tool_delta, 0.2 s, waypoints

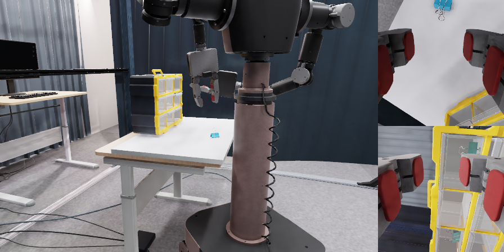R 19 73 1553, -95 -13 27, -11 99 8, 53. L 95 181 1301, 14 98 14, -92 18 -35, 72. Camera 355, 0 23 97, 100 0 0

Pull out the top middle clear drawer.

R493497509500500502501 L509498510498502504499
